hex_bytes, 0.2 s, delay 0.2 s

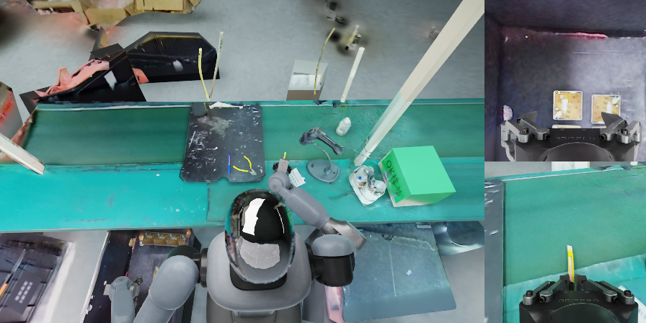R 199 1219 677, 20 67 72, 96 0 -26, 9. L -559 1483 58, -10 100 0, 4 0 100, 96. Camera 1230, -2 87 49, 100 2 0

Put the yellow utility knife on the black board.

8098087FB802808801FFF85C7FE6778008008000F0
